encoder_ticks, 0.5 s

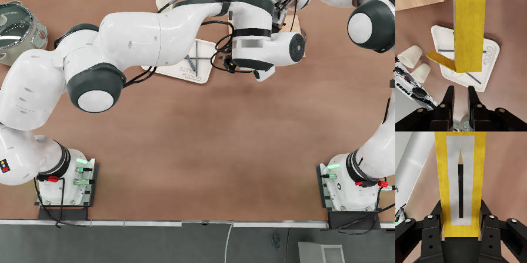R joints 19 44 4 -91 34 84 -97, 385 -187 112, -82 29 -49, 57 44 -70, 45. L joints -63 47 -14 -67 46 89 14, 381 -54 210, 48 46 -75, -88 24 -42, 20. Camera -222 21 1028, 35 2 -94, 2 -100 -1
2267,2544,2091,1012,2437,3001,940,45,1334,2579,1889,1285,2576,3061,2210,20

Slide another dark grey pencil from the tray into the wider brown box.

2267,2544,2091,1012,2437,3001,940,5,1470,2401,1861,1020,2531,3227,2320,20
